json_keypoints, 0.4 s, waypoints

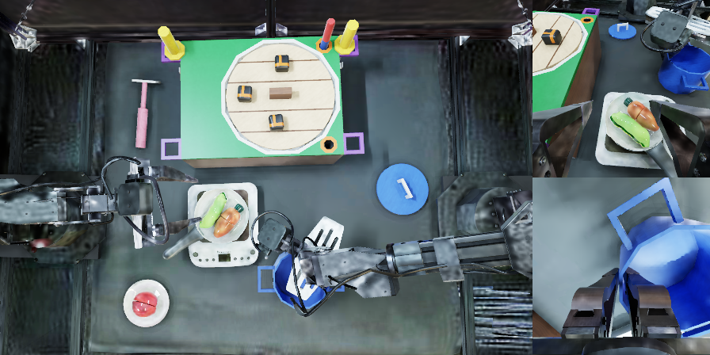R -76 -86 71, 1 0 -100, -87 49 -1, 3. L 31 143 171, 7 -87 -50, -99 -10 3, 61. Camera -1 0 851, 11 1 -99, 0 -100 -1
{"right": {"points": [-77.6, -85.3, 191.0, -66.1, -91.2, 71.1, -86.2, -80.0, 70.8]}, "left": {"points": [23.0, 247.3, 230.9, -9.0, 139.5, 172.7, 71.7, 147.5, 169.9]}}

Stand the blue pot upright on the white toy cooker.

{"right": {"points": [-78.9, -84.6, 188.1, -59.1, -94.9, 68.4, -95.0, -75.1, 67.8]}, "left": {"points": [13.6, 220.5, 219.4, -14.4, 128.4, 141.2, 46.6, 138.1, 132.7]}}
